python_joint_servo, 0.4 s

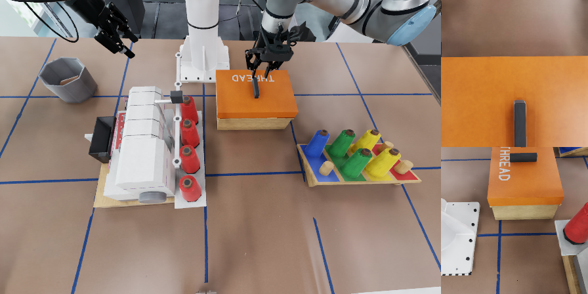R joints 33 -91 140 -67 120 -9, 264 -216 302, 0 49 -87, 100 -2 -1, 70. L joints -26 -112 -133 -69 -108 -71, 289 205 213, 1 0 -100, -2 -100 0, 45. Camera 801 6 705, -41 7 -91, 6 100 5
right.servo_j([0.573, -1.585, 2.449, -1.175, 2.095, -0.153])
right.gripper.move(0.070)
left.servo_j([-0.451, -1.960, -2.313, -1.197, -1.881, -1.245])
left.gripper.move(0.045)

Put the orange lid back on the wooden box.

finish()
